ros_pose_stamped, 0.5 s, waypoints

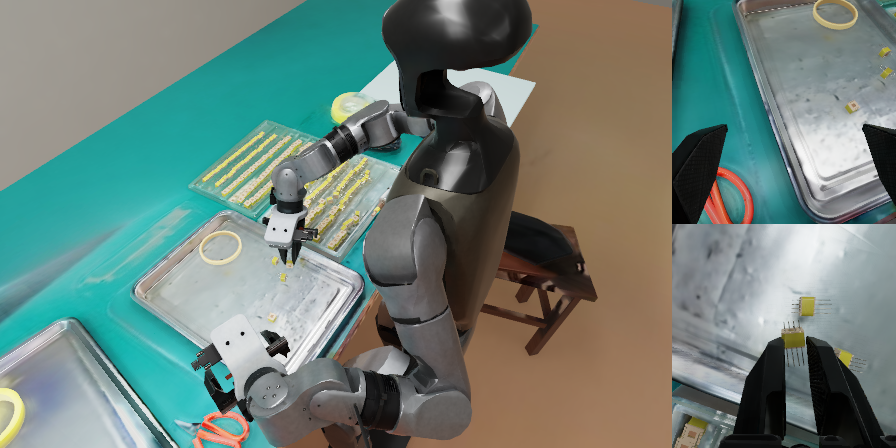R 244 53 44, -16 36 -92, 92 39 -1, 11. L 165 277 132, 76 -31 -58, -34 -94 5, 82. Camera -101 438 714, 35 -57 -74, -85 -53 0
right_pose: {position: {x: 0.2437, y: 0.0531, z: 0.0438}, orientation: {x: -0.541, y: -0.816, z: -0.109, w: 0.173}}
right_gripper: {position: 0.0115}
left_pose: {position: {x: 0.1647, y: 0.2770, z: 0.1317}, orientation: {x: 0.876, y: -0.144, z: 0.449, w: 0.101}}
left_gripper: {position: 0.0822}

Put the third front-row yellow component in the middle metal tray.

right_pose: {position: {x: 0.2431, y: 0.0579, z: 0.0264}, orientation: {x: -0.549, y: -0.810, z: -0.110, w: 0.172}}
right_gripper: {position: 0.0043}
left_pose: {position: {x: 0.1647, y: 0.2770, z: 0.1319}, orientation: {x: 0.876, y: -0.144, z: 0.449, w: 0.101}}
